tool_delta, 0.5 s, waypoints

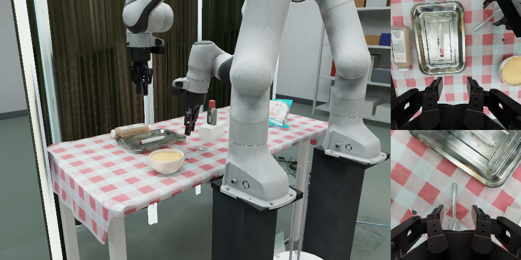R -21 387 1228, -16 99 6, 27 -2 96, 45. L -199 234 1224, 0 100 -1, 61 0 -79, 40. Camera 468, 0 30 95, 100 0 0

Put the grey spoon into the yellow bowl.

R508494549502499501499 L500500500500500500501
